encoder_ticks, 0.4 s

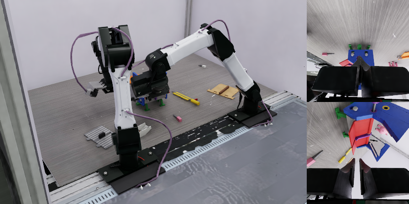R joints 75 128 107 -80 49 1, 219 14 118, 69 -31 -65, 67 -5 74, 10. L joints -18 105 79 -61 12 -104, 319 128 91, 0 -22 -98, 100 -7 2, 0. Camera -726 720 745, 71 -50 -50, -58 -82 0
2901,3505,3269,1140,2607,2059,10,1840,3243,2948,1358,2181,861,0

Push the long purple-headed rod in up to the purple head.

2901,3505,3269,1140,2607,2059,9,1815,3265,2967,1372,2186,840,0
